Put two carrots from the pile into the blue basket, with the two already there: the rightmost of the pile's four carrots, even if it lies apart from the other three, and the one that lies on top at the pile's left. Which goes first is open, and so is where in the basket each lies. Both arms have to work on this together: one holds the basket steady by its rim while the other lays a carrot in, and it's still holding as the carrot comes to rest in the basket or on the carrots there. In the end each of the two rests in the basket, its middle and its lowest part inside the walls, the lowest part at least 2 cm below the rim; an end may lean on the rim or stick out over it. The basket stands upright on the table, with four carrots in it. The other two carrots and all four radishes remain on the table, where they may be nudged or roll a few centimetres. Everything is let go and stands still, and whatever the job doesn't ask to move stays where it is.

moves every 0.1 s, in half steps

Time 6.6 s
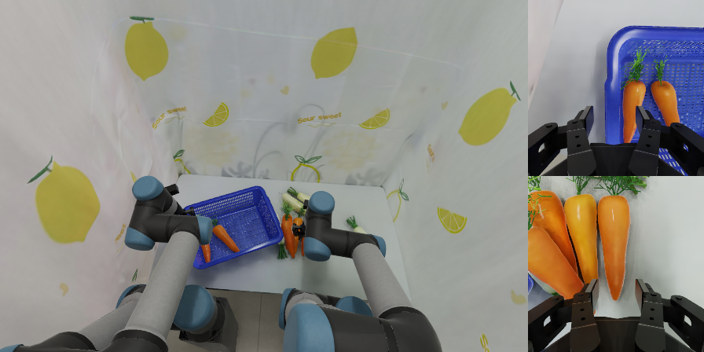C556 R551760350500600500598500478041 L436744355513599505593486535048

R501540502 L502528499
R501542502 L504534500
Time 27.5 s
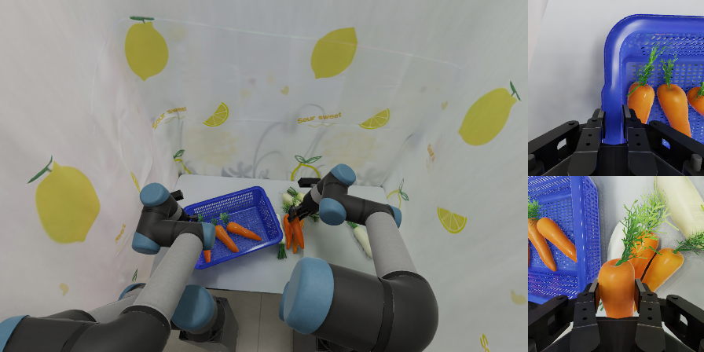C556 R536746367459591490585542532035 L437754355513599505593486534017

R362460580493452447490
R329458585498450442490
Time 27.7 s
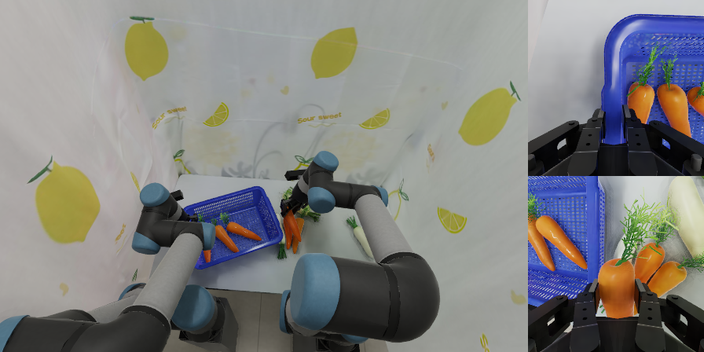C556 R529743371470594485586533540035 L437754355513599505593486534017

R301460579507450443490
R285462566513454447490
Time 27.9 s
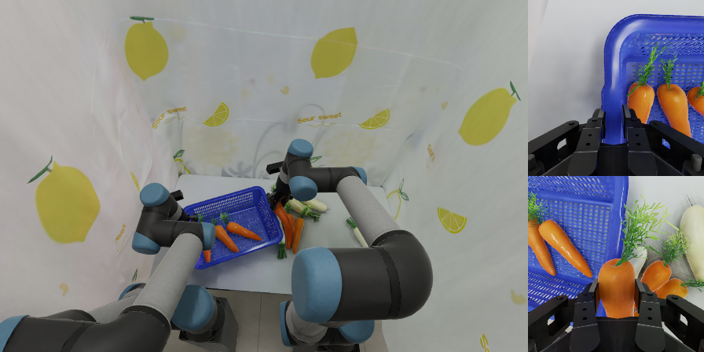C556 R521741375481597483585525547035 L437754355513599505593486534017

R285466549517458452490
R303472531517466463490
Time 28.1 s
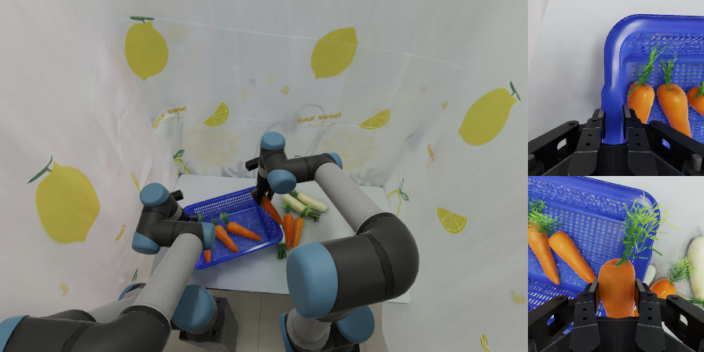C556 R505738380496599485581512557035 L437754355513599505593486534017

R344480516515474472490
R395490506510484483490
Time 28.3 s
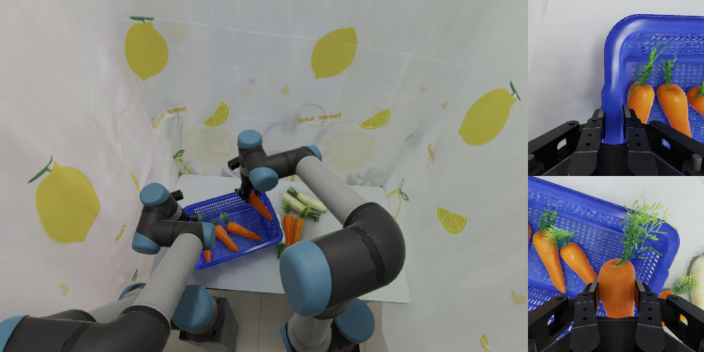C556 R495737382503599489578505562035 L437754355513599505593486534017

R436496502506490489490
R465500499502496495490
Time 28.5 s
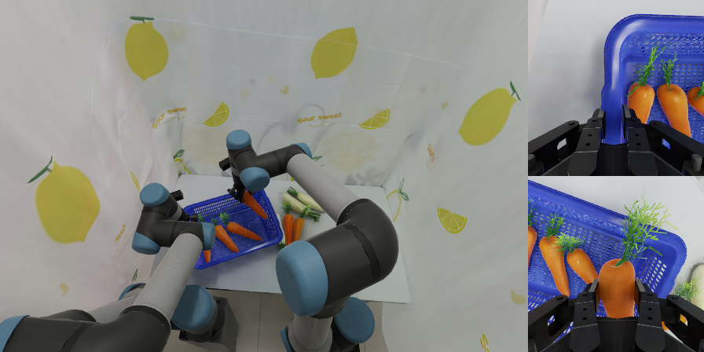C556 R491736382506599490577502564035 L437754355513599505593486534017

R482502499
R491504499
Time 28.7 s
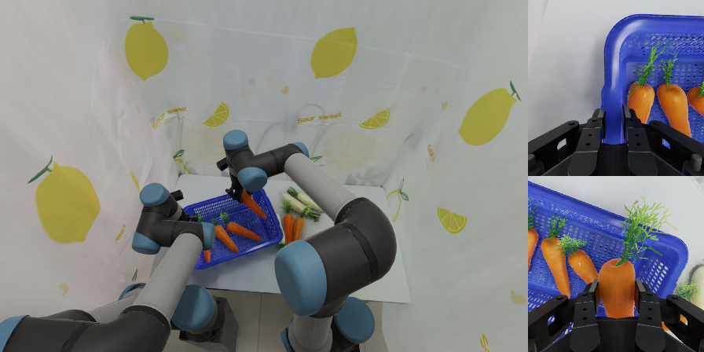C556 R489736382506599491576501565035 L437754355513599505593486534017

R495504498
R497504499
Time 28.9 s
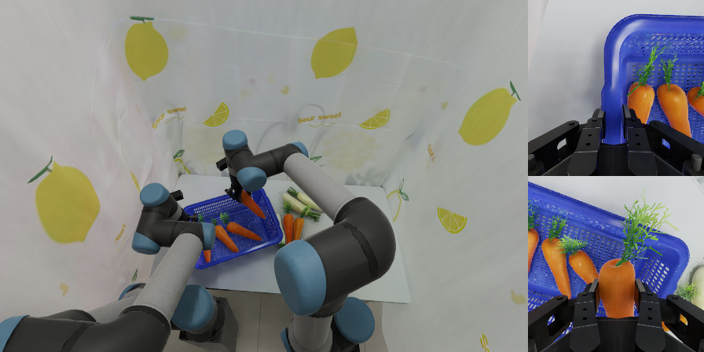C556 R489736382506599491576501565035 L437754355513599505593486534017

hold
hold
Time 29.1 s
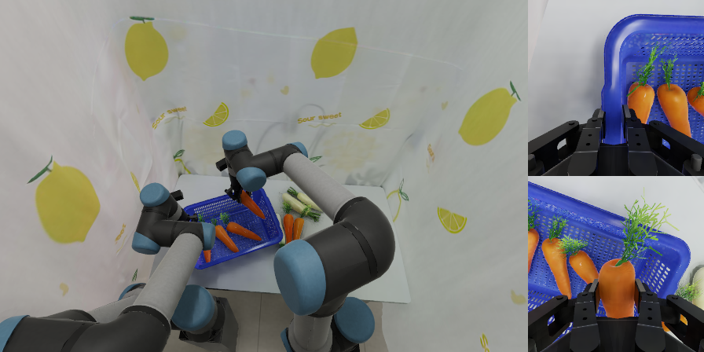C556 R489737382507599490576501565035 L437754355513599505593486534017

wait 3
R502512499
R503524497
R503534497
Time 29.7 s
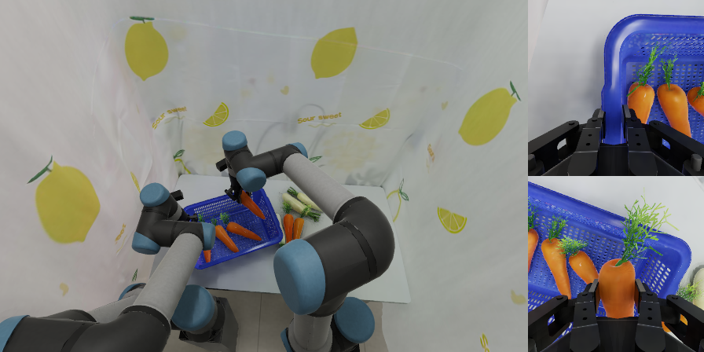C556 R489738382506599490576501565035 L437754355513599505593486534017

R504544494
R504548494
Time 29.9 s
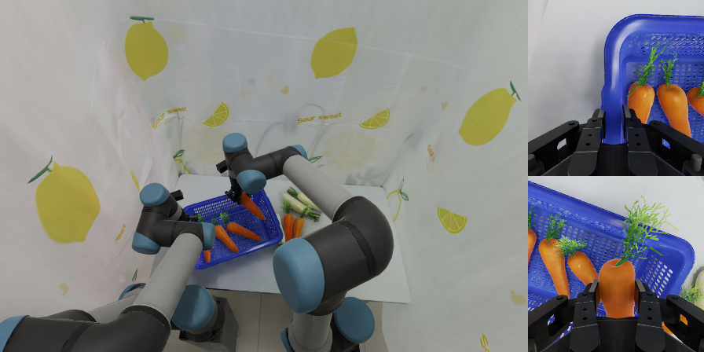C556 R489740382506599491576501565035 L437754355513599505593486534017

R504550494
R504550494
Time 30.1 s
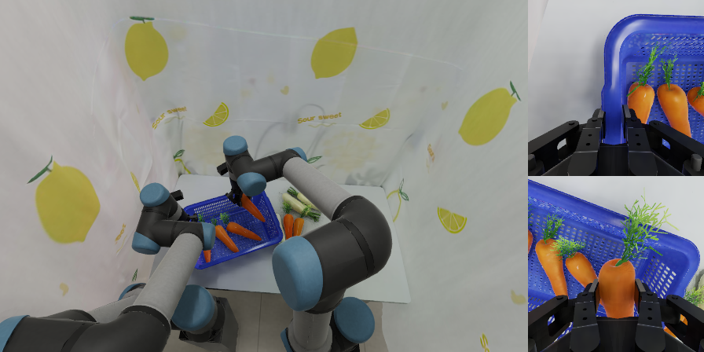C556 R489743381506599491576501565035 L437754355513599505593486534017

R505550496
R507552495
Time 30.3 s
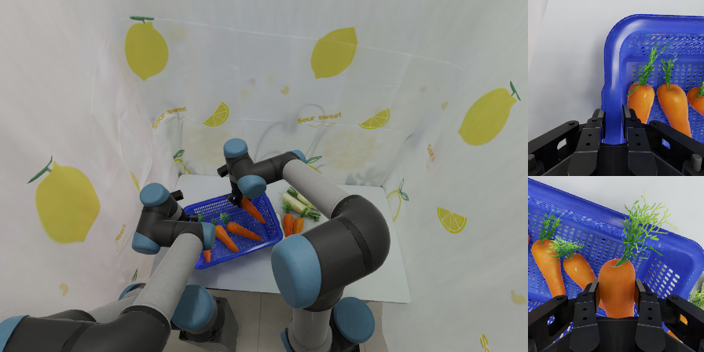C556 R489745381506599491576501565035 L437754355513599505593486534017

R507552495
R506552493
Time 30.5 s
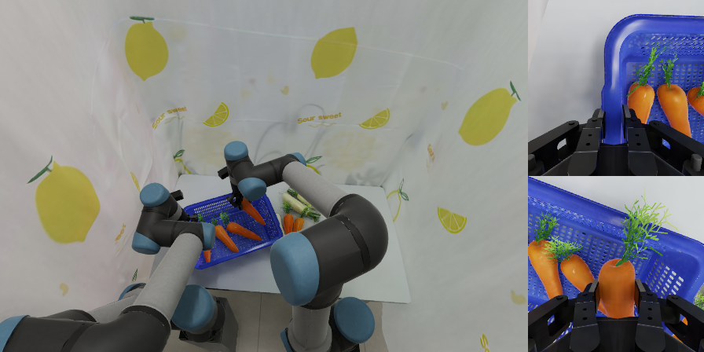C556 R489748381506599491576501565035 L437754355513599505593486534017

R506552493
R506552493
